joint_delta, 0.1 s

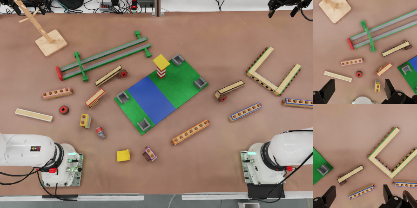R joints 0 0 1 -95 0 90 3, 536 -507 422, -10 -3 -99, 0 -100 3, 87. L joints -1 -5 -4 -92 3 83 -7, 499 497 489, -8 4 -100, 5 -100 -4, 87. Camera -87 15 1036, 35 1 -94, -1 -100 -1

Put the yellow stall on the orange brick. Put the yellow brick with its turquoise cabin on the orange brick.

R524478523460494533553501 L497481499464498513500500
